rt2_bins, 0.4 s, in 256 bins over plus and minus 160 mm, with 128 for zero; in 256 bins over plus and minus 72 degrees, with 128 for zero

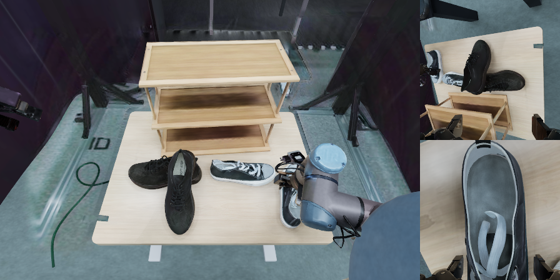R 409 -301 29, 19 -7 -98, 33 94 0, 88. L 370 367 439, 25 -48 -84, 14 88 -46, 87. Camera 73 2 761, 61 0 -79, 0 -100 0

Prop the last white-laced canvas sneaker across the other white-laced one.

0 127 128 146 128 128 128 160 128 128 128 128 128 128 0
